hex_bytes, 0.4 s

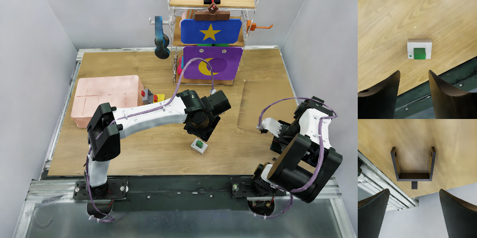R 416 787 300, 0 100 0, 43 0 90, 81. L 59 740 348, 19 94 28, 83 0 -56, 46. Camera 861, -2 87 49, 100 2 0

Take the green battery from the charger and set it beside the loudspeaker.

80080080080080080000E7FC83D8477EE7D2829709
